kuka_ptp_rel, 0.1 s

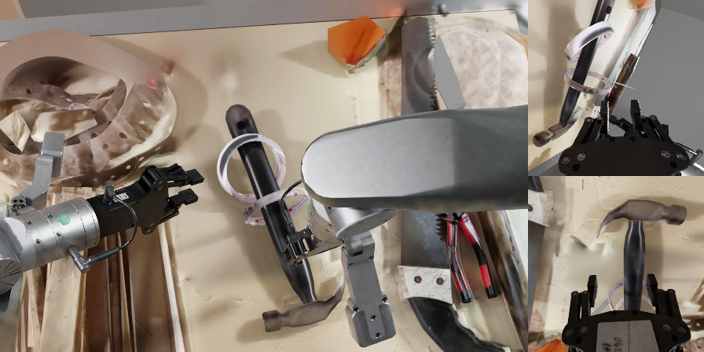R joints 71 24 -108 -95 -32 -20 63, 324 -56 116, 1 1 -100, -16 99 1, 57. L joints -9 30 21 -79 -130 52 29, 422 92 152, 30 -82 -49, 41 -35 84, 25. Camera 122 57 983, 33 -7 -94, -20 -98 0

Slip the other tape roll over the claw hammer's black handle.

R: PTP_REL {A1 0.77, A2 1.37, A3 0.11, A4 -1.15, A5 0.27, A6 -0.37, A7 0.25}
R: GRIP(57.8)
L: GRIP(25.0)
